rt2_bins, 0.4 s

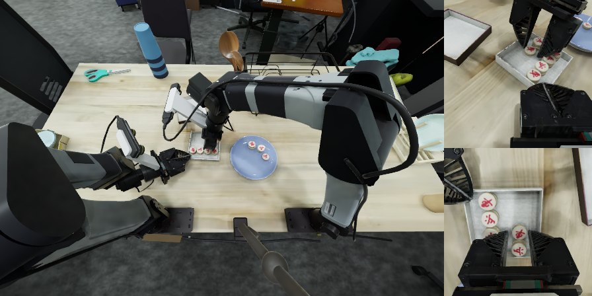R 277 110 20, 0 24 -97, 100 -4 -1, 34. L 206 180 31, 52 -77 -37, -79 -60 13, 0. Camera 21 65 525, 40 -1 -92, 0 -100 2

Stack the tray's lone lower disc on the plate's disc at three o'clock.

0 127 129 128 128 128 128 209 128 128 128 128 128 128 255
